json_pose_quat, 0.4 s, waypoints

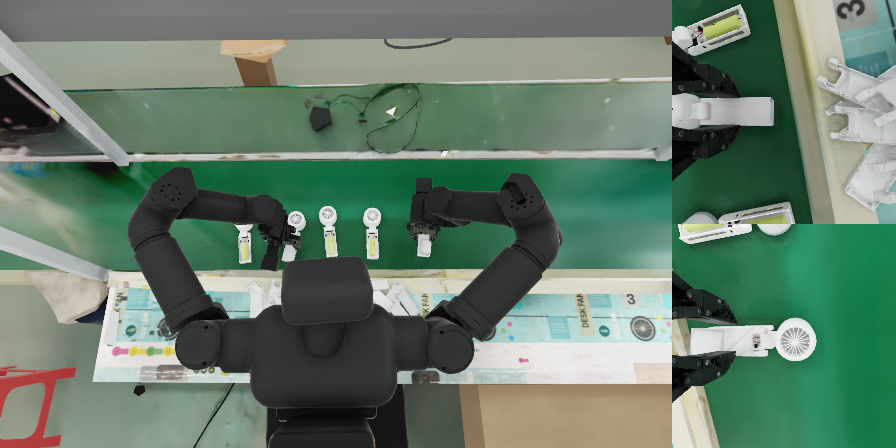R 360 -311 46, -1 -20 -98, -13 -97 20, 36. L 343 140 15, 3 -8 -100, 18 98 -7, 37. Camera -36 -31 1323, 33 1 -94, 0 -100 -1
{"right": {"position": [0.360, -0.311, 0.046], "rotation": [0.102, 0.993, -0.063, 0.000], "gripper": 0.036}, "left": {"position": [0.343, 0.140, 0.015], "rotation": [0.017, 0.091, 0.995, -0.038], "gripper": 0.037}}

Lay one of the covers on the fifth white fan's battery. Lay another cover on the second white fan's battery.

{"right": {"position": [0.360, -0.309, 0.036], "rotation": [0.100, 0.993, -0.063, -0.003], "gripper": 0.026}, "left": {"position": [0.344, 0.140, 0.015], "rotation": [0.017, 0.091, 0.995, -0.037], "gripper": 0.027}}
